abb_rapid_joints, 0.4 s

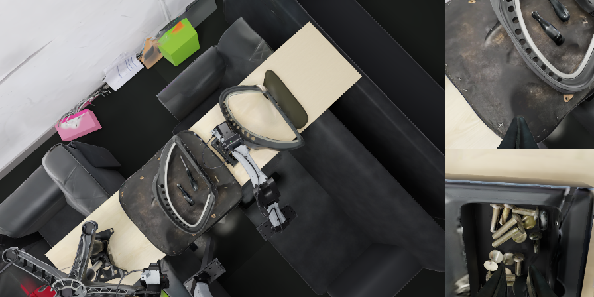R joints -5 130 111 -63 -2 -17, 474 -265 55, 14 3 -99, 20 -98 0, 17. L joints 39 70 83 -89 42 68, 228 271 285, 56 -40 -72, -57 -82 1, 0. Camera 373 -160 1466, 6 -5 -100, -60 -80 0
T_ROB_R: MoveAbsJ [-4.9,130.2,111.0,-62.6,-2.2,-16.7], vmax, fine, tool0;
T_ROB_R: g_MoveTo 16.9;
T_ROB_L: MoveAbsJ [38.9,70.0,82.8,-88.9,41.8,68.4], vmax, fine, tool0;
T_ROB_L: g_MoveTo 0.0;

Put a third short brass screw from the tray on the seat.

T_ROB_R: MoveAbsJ [-5.0,130.7,111.5,-62.8,-1.9,-16.3], vmax, fine, tool0;
T_ROB_R: g_MoveTo 16.7;
